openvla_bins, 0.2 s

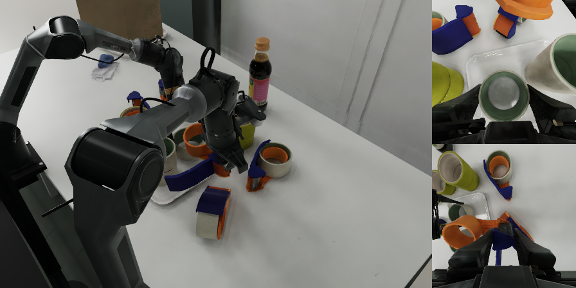R 17 30 821, 7 56 82, 51 69 -52, 40. L -73 -8 1033, 24 95 19, -90 29 -32, 86. Camera 749, 0 -73 -69

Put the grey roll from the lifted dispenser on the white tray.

128 128 128 128 128 128 0 128 128 128 127 128 127 255
